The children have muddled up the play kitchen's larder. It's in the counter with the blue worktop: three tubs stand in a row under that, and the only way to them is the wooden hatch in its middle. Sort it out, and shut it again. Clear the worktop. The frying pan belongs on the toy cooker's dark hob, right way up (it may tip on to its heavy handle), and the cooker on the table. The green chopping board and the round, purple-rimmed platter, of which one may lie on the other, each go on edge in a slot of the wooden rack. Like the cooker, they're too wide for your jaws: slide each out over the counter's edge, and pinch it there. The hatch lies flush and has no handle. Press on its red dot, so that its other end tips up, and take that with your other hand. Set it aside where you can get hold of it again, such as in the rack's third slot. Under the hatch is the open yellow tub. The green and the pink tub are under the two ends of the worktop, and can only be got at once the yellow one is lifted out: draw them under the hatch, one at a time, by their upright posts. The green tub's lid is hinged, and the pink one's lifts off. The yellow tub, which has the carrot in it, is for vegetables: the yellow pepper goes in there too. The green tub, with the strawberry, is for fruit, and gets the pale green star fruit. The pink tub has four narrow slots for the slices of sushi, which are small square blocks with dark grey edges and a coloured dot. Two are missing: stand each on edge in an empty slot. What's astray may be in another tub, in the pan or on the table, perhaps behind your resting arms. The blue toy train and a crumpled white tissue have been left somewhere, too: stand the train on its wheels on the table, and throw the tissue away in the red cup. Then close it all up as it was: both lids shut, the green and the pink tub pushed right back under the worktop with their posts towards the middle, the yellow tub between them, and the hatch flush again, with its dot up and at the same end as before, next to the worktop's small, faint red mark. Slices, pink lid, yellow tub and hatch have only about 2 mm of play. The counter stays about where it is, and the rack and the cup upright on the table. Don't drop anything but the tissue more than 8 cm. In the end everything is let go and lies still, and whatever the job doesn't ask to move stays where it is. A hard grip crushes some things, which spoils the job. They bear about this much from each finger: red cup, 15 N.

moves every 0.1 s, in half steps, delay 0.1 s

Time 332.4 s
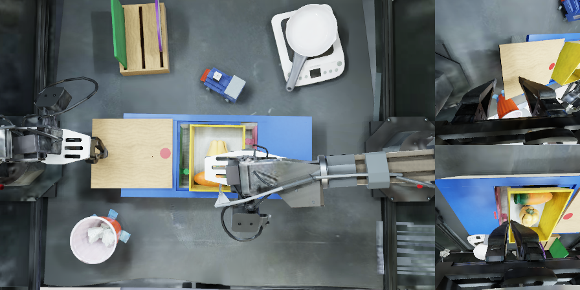C587 R517683254504599511400504502004 L437688256534594500594466498050

R498520500
R504524501
R508526501494500499498
R508524501
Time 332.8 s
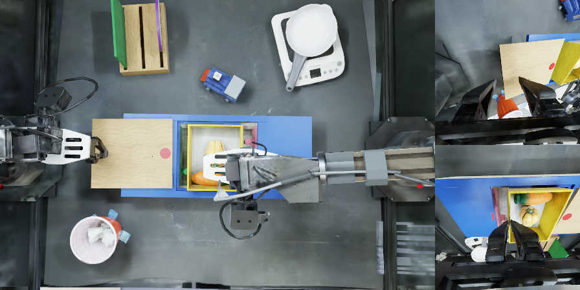C587 R516685254502600509400502502004 L437688256534594500594466498050

R508522499494500499498
R508522499494502499497
R508520501
R506514499
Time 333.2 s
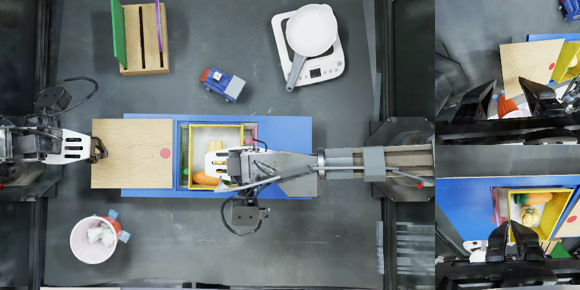C587 R516688254502600506400502502004 L437688256534594500594466498050

R506510499
R506508499
R506506501
R506504499
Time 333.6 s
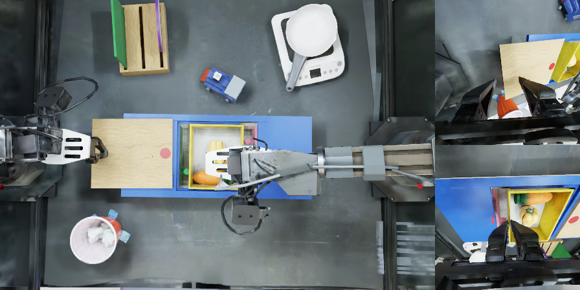C587 R517689254502600506400502502004 L437688256534594500594466498050

R504504501
R504504499
R506504499
R504504501
R504504501
R504502499
R504504501
R504504499
R504504499
R504504501
R504504499
R504504499
R504502501
R504502501
R504502501
R504504499
R504504499
R504502499
R504502499
R504502499
R506520501496500501498
R508536503491500505497
R506544503493500505497
R502544502495500503498
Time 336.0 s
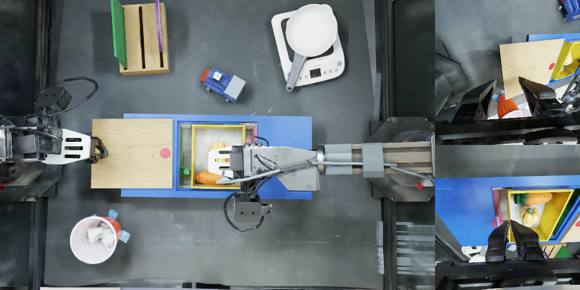C587 R518693255501600503400501502004 L437688256534594500594466498050

R500542502
R502548502
R502538502
R502522502
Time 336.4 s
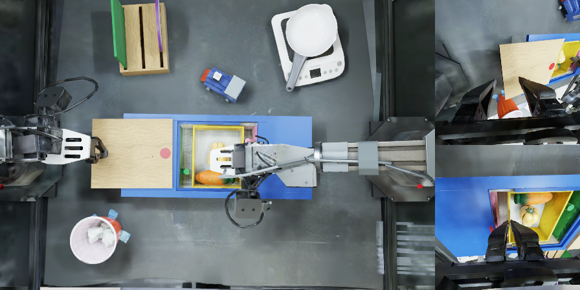C587 R518699255499600501400499502004 L437688256534594500594466498050

R502510500500500498514
R502510502500500498514
R504510501500500498510
R504510501
